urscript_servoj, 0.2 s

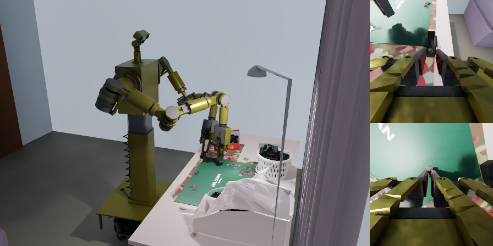R joints -30 93 -147 55 47 -98 -5, 566 -238 41, -3 -1 -100, -77 64 2, 6. L joints -125 -98 146 -76 -54 62 39, 454 -99 24, -4 -74 -67, -100 5 -1, 21. Torso joints 128. Base. Camera 785 -1916 872, -23 91 -34, 97 24 0
servoj([-0.5176, 1.6153, -2.5714, 0.9574, 0.8281, -1.7118, -0.0785]) # right
rq_move(237) # right
servoj([-2.1846, -1.7026, 2.5525, -1.3312, -0.9410, 1.0889, 0.6862]) # left
rq_move(192) # left
set_torso([0.128])
set_base([0.000, 0.000, 0.0000])

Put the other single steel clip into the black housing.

servoj([-0.5812, 1.6088, -2.5824, 1.1413, 0.8047, -1.7826, -0.1050]) # right
rq_move(244) # right
rq_move(207) # left
set_base([0.000, 0.000, -0.0001])
